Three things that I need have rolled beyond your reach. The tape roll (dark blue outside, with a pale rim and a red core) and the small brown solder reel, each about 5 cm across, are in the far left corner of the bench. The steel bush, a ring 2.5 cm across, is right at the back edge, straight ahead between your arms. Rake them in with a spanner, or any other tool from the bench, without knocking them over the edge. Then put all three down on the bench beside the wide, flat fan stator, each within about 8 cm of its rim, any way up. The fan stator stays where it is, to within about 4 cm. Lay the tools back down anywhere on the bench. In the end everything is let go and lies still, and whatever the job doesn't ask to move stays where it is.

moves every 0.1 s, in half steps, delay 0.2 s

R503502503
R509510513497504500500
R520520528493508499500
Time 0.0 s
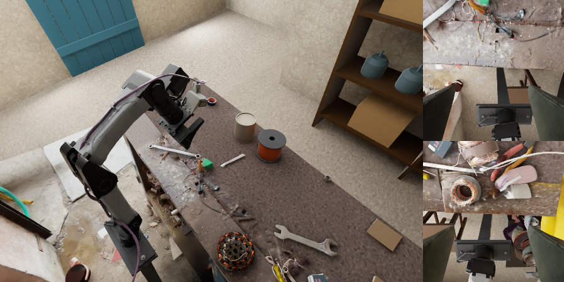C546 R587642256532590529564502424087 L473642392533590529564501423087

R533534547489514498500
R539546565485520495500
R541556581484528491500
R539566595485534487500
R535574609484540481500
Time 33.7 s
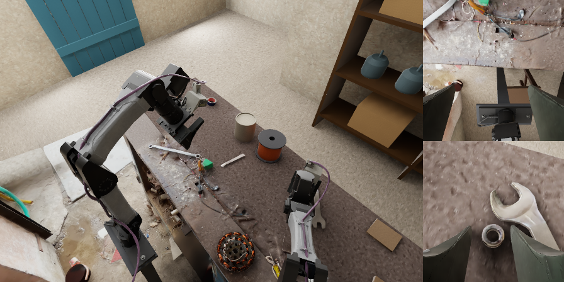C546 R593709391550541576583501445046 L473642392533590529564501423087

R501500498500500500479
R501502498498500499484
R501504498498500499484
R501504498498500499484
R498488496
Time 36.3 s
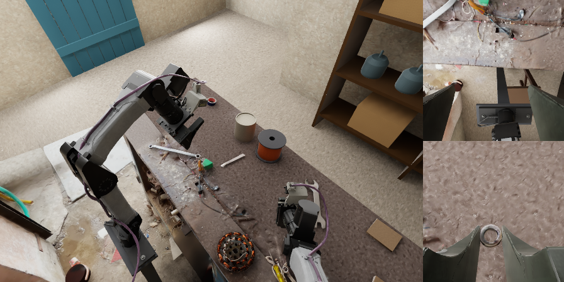C546 R560696358500544590600502500025 L473642392533590529564501423087

R428516446504472498490
R431516454504476498490
R439512460504480498490
R451502468506484500490
R463500476506488500490
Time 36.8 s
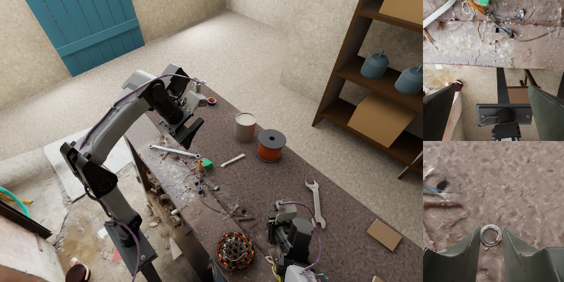C546 R550704349487544589599501514025 L473642392533590529564501423087

R469502481504490501490
R472508484503492500490
R472514484500492500490
R473516482497494500490
R473524482496494502490
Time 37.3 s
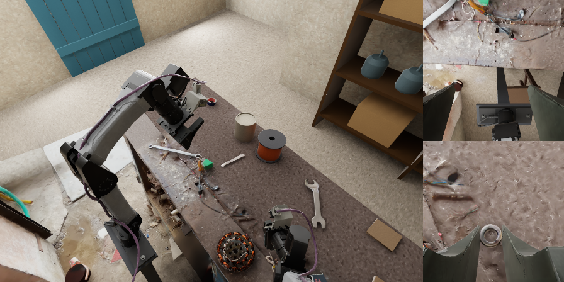C546 R547706347484540590598500518025 L473642392533590529564501423087

R476528482496494502490
R476534482495496503490
R477532480493496502490
R476526482495496503490
R478520483496496502490
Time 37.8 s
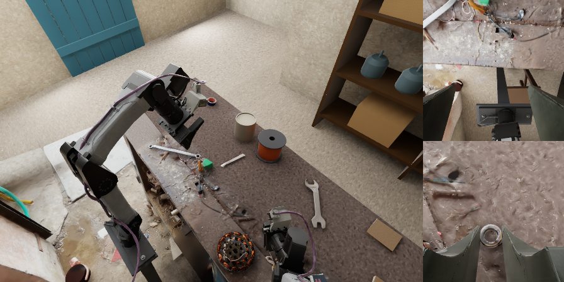C546 R547708347483539590598499518025 L473642392533590529564501423087

R478518483496496502490
R478516483495496503490
R480516483495496503490
R479514485495496503490
R479514485495496503490
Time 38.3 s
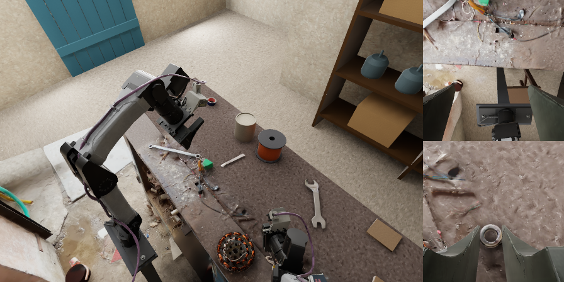C546 R546709346483539590598499518025 L473642392533590529564501423087

R482510487
R488506490
R488506490
R489506491
R489506491
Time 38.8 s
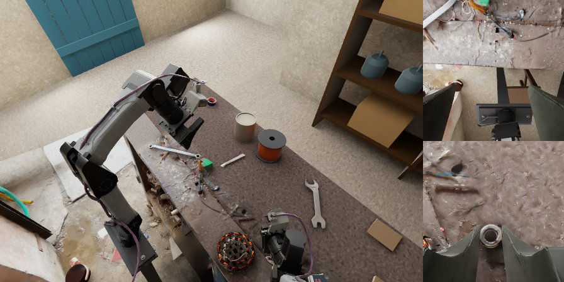C546 R545710346483540590598500519025 L473642392533590529564501423087

R492506493
R495504493
R498504496
R498504496
R500504497
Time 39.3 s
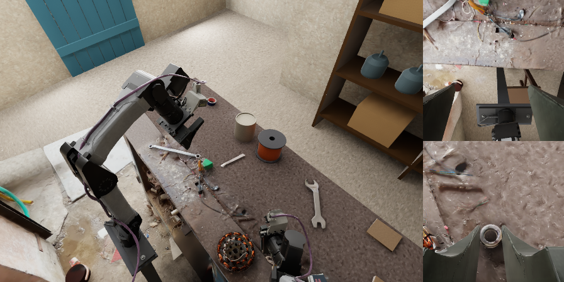C546 R544710345481540590598500520025 L473642392533590529564501423087

hold
hold
R501502498500500500518
R500502500500500500518
R501502498498502499514
R514504502500506497500
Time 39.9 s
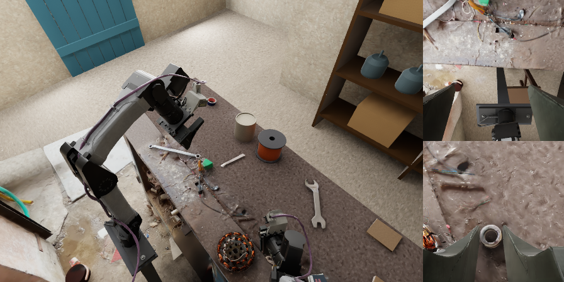C546 R544710345481540589598500521027 L473642392533590529564501423087

R516502503500506497500
R514504502
R514488499
R515472497
R515442492
R516412490505504497500
R521384479512502495500
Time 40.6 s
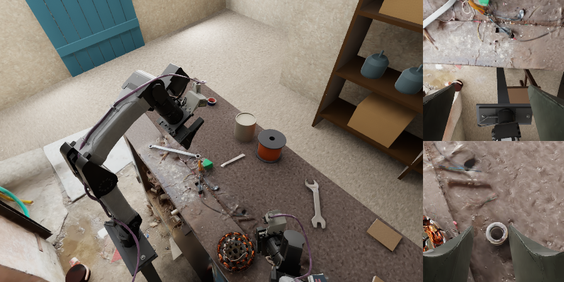C546 R542710343479543587597503522042 L473642392533590529564501423087

R529354475522502493500
R536346462525500493500
R530354450522498493500
R527366436519494493500
R522368432521492491500
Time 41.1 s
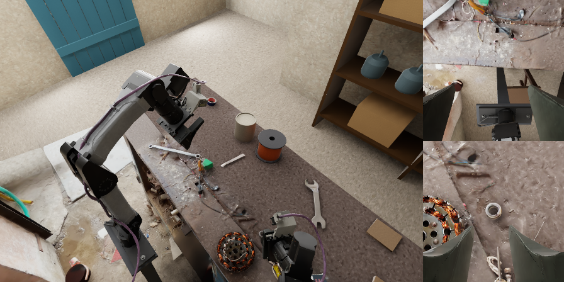C546 R545697332482548586598505517042 L473642392533590529564501423087

R517390456523490491500
R510414482523490491500
R501446498518490494500
R500460503515492495500
R502458507517492493500
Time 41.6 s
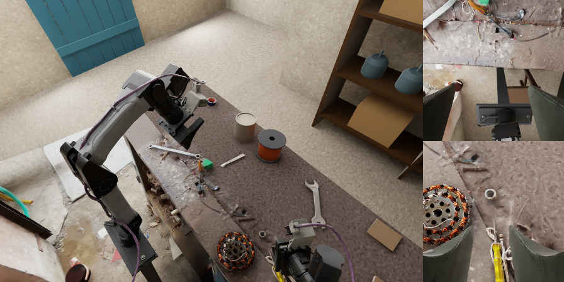C546 R549682321484546587599504516042 L473642392533590529564501423087

R503456508517492493500
R503454508517494493500
R503454508517494493500
R505458510515494495500
R503468508512496495500
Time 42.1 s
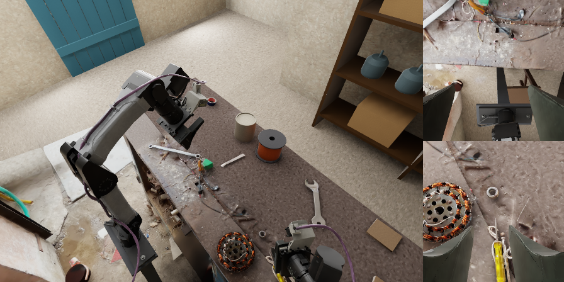C546 R548682320482545587598504518042 L473642392533590529564501423087

R502480507505498497500
R502484507
R503488505
R503488505
R502490504
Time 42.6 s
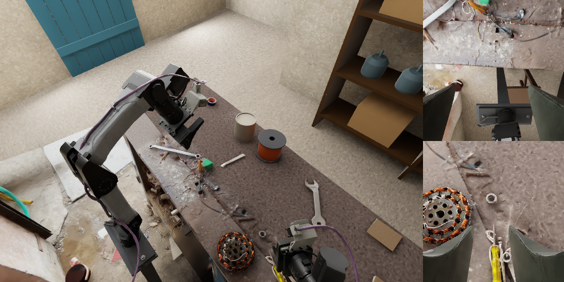C546 R548679320481542589598501520042 L473642392533590529564501423087

R502494504
hold
hold
hold
hold
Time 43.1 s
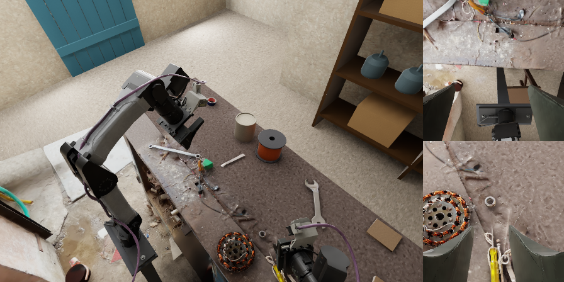C546 R549677321481541589598501520042 L473642392533590529564501423087

L500502503
L499504507500504503500
L497510516499508504500
L495518527498514509500
L492524540496518510500
L492526549496524510500
L488528553496530510500
L486532559495536509500
L481538565493540508500
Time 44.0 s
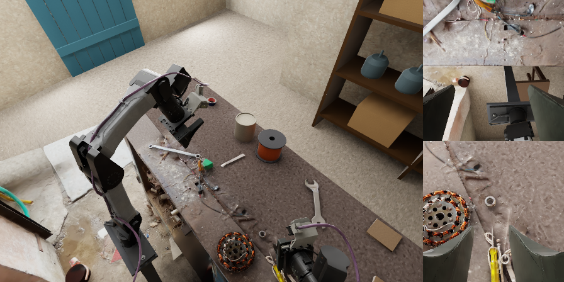C546 R549677321481541589598501520042 L471647399529593524558503419087

L478544571495544506500
L476548574495546503500
L471552576494550500500
L467556578493552496500
L463562576494552492500
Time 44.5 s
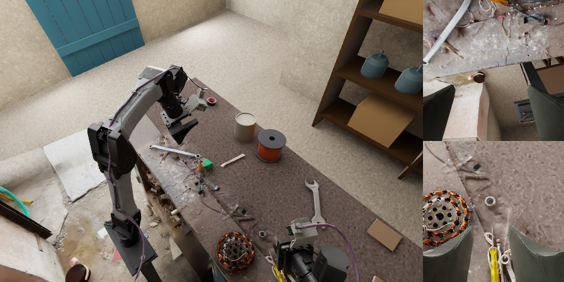C546 R549677321481541589598501520042 L466657413526596512540501408087

L460566577496552489500
L458566572497552485500
L458566570499552483500
L457568566500550479500
L455570561501546477500
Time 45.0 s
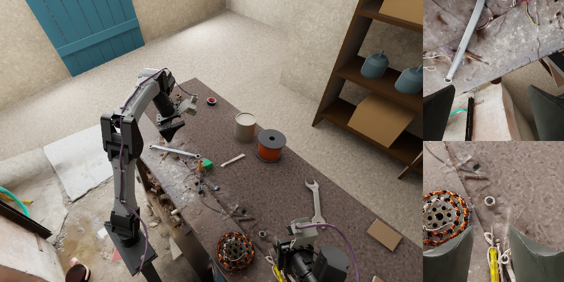C546 R549677321482541589598500520042 L455671428530595499514494401087

L454568556504544474500
L457564550505540473500
L462560544508536472500
L466556539508532472500
L471550533508528475500
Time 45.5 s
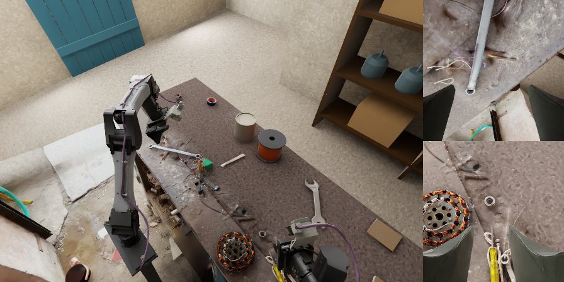C546 R549677321482541589598500520042 L443686439539592489490492401087

L476544527508524475500
L482536521508520478500
L488526516507516482500
L495516512505512485500
L502508510502508489500
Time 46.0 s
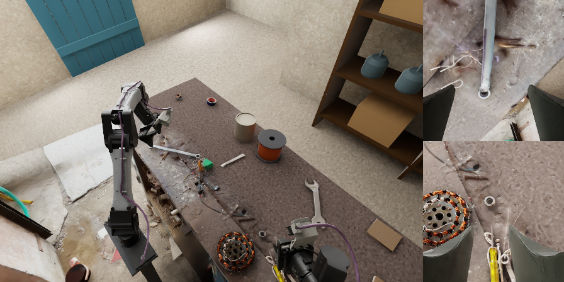C546 R549677321482541589598500520042 L435696444547587486476497403087

L505504507501504490500
L506504505502502491500
L503504503501500493500
L503506503498498493500
L502506501
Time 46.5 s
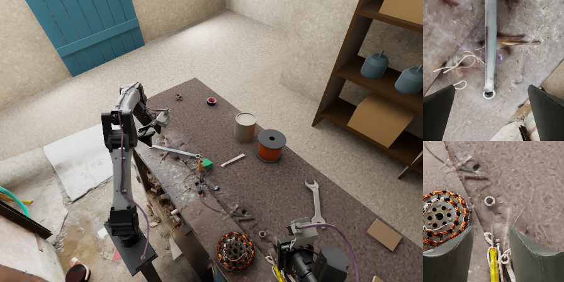C546 R549677321482541589598500520042 L435697445549586485471500404087

L502506501
hold
hold
hold
hold
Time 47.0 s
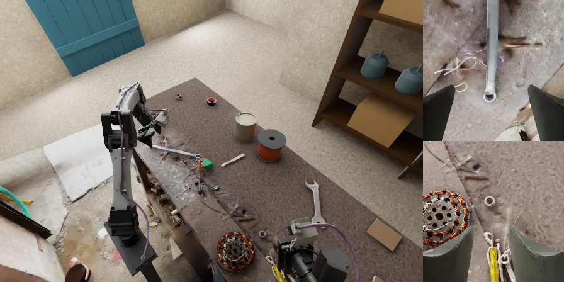C546 R549677321482541589598500520042 L435698445551585485472500404087

hold
hold
hold
L500510500502500501460
L499522502502502501460
L500538497499502502475
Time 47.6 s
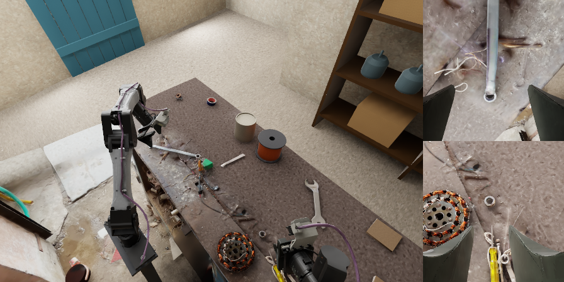C546 R549677321482541589598500520042 L435698446551584485472500404079

L500546494
L501546493
L499542492
L499538492
L499536492
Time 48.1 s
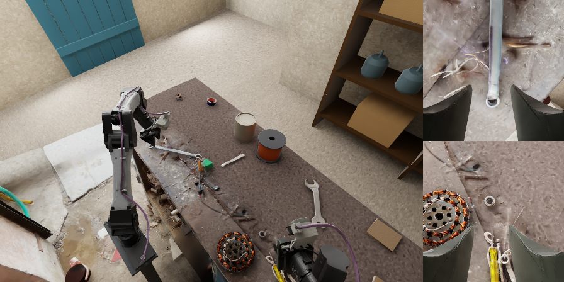C546 R549677321481541589598500520042 L435703447551585486472501404046

L499534492
L499530492
L501530490
L501530490
L501528490
